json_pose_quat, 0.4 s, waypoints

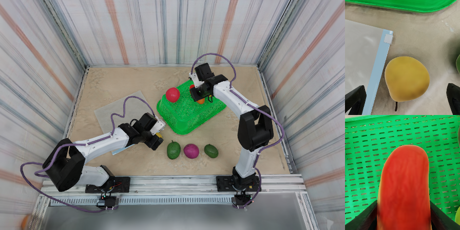R 421 -124 138, 42 19 -89, 44 -90 2, 45. L 219 91 62, 33 -31 -89, -70 -72 0, 85. Camera -165 3 956, 49 0 -87, -1 -100 0
{"right": {"position": [0.421, -0.124, 0.138], "rotation": [0.044, -0.946, -0.221, -0.234], "gripper": 0.045}, "left": {"position": [0.219, 0.091, 0.062], "rotation": [0.086, 0.901, -0.366, 0.218], "gripper": 0.085}}

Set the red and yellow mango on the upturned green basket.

{"right": {"position": [0.423, -0.123, 0.128], "rotation": [0.045, -0.945, -0.220, -0.237], "gripper": 0.040}, "left": {"position": [0.230, 0.080, 0.024], "rotation": [0.089, 0.899, -0.365, 0.224], "gripper": 0.086}}
